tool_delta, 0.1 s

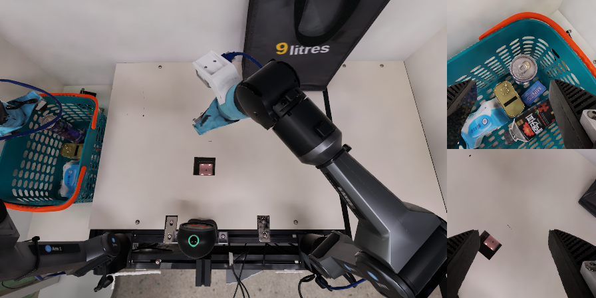R -17 453 233, -30 89 35, 77 1 64, 78. L -584 570 265, -42 85 31, 61 1 79, 78. Camera 827, -1 96 29, 100 1 0

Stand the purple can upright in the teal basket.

R500500500500500500501 L502503496499500501501
